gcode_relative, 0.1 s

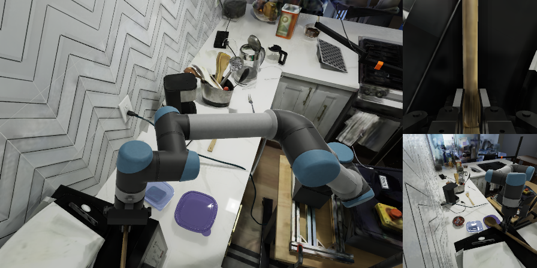R 605 616 355, 13 30 -94, 86 44 26, 11. Camera 314 770 1093, 23 -59 -78, -93 -37 1

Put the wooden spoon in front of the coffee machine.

G91 G1 X-0.3 Y-0.9 Z4.8 A0.0 B0.0 C0.0 S0.5
